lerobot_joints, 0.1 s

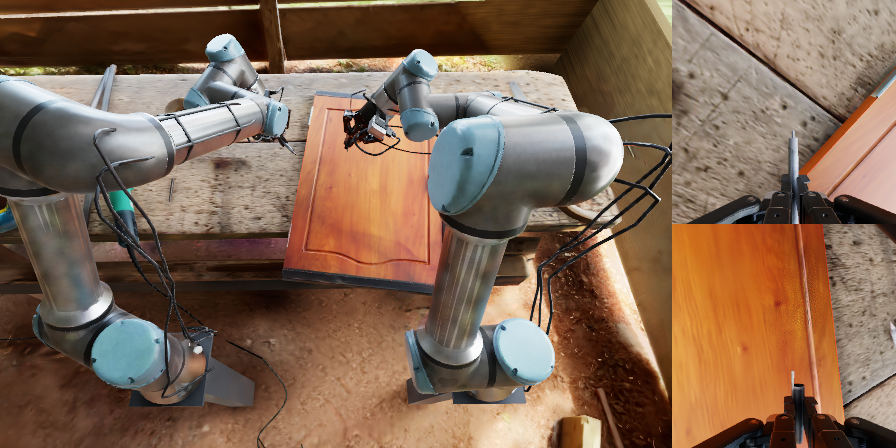R joints 94 -66 102 -132 -61 18, 592 -59 108, 5 49 -87, 21 85 49, 11. L joints 65 -63 97 -130 -108 118, 604 134 96, -4 -32 -95, 59 -77 24, 7. Camera -124 -8 945, 47 -1 -88, -1 -100 1
{"right_j1.pos": 93.7, "right_j2.pos": -65.7, "right_j3.pos": 102.3, "right_j4.pos": -132.0, "right_j5.pos": -61.3, "right_j6.pos": 18.3, "right_grip.pos": 12, "left_j1.pos": 64.7, "left_j2.pos": -63.2, "left_j3.pos": 97.2, "left_j4.pos": -130.1, "left_j5.pos": -107.9, "left_j6.pos": 118.0, "left_grip.pos": 8}

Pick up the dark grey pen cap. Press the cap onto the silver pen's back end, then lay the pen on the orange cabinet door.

{"right_j1.pos": 85.7, "right_j2.pos": -63.4, "right_j3.pos": 102.7, "right_j4.pos": -131.6, "right_j5.pos": -49.1, "right_j6.pos": 3.5, "right_grip.pos": 0, "left_j1.pos": 59.9, "left_j2.pos": -62.5, "left_j3.pos": 102.4, "left_j4.pos": -144.7, "left_j5.pos": -120.6, "left_j6.pos": 138.9, "left_grip.pos": 0}
